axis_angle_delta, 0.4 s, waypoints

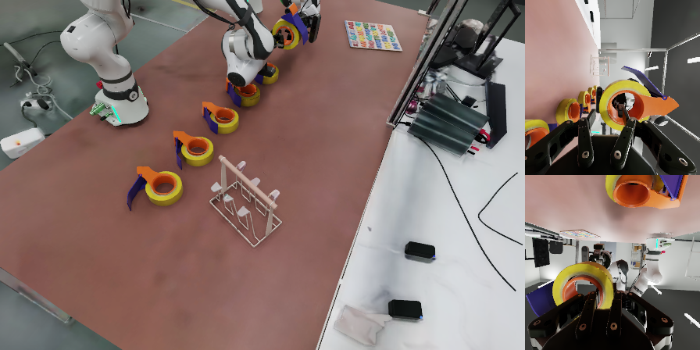R 401 -21 250, -3 100 0, -100 -3 -8, 28. L 435 18 218, 2 -100 3, -1 3 100, 61. Camera 851 -1134 873, -22 55 -80, 89 45 6

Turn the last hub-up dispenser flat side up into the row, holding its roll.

right position: -0.3 -0.2 0.2; rotation: -0.85 -0.07 0.52 0.2; gripper: 0.0
left position: 1.1 -2.2 -1.0; rotation: 0.10 -0.17 0.98 0.7; gripper: 6.1
